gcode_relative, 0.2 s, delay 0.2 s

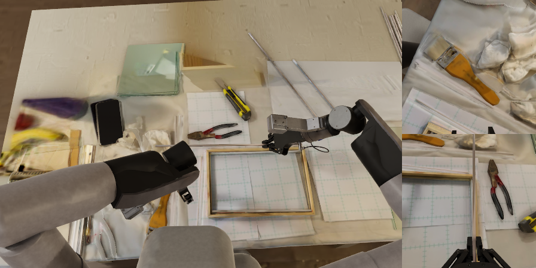R 417 -216 103, 12 63 -77, 99 -7 11, 5. L 290 44 103, 9 1 -100, 85 51 8, 52. Camera 8 -13 1038, 44 -1 -90, -5 -100 -1

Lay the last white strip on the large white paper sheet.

T1 G91 G1 X18.5 Y-17.9 Z-3.6 A0.5 B0.6 C-5.5 S0.0
T2 G91 G1 X-0.6 Y3.2 Z-5.3 A-0.5 B1.3 C3.4 S52.4
